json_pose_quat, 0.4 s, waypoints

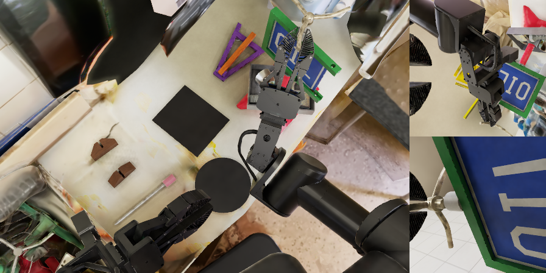R 390 -383 356, 48 -65 59, 81 58 -1, 12. L 245 -57 315, 5 -98 -17, 47 -12 87, 19. Camera 146 6 1040, 25 -18 -95, -57 -82 0
{"right": {"position": [0.390, -0.383, 0.356], "rotation": [0.791, 0.202, 0.407, -0.410], "gripper": 0.012}, "left": {"position": [0.245, -0.057, 0.315], "rotation": [0.631, 0.736, 0.201, -0.138], "gripper": 0.019}}

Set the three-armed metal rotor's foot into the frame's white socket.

{"right": {"position": [0.389, -0.384, 0.355], "rotation": [0.790, 0.210, 0.405, -0.410], "gripper": 0.000}, "left": {"position": [0.244, -0.057, 0.315], "rotation": [0.631, 0.736, 0.202, -0.138], "gripper": 0.020}}
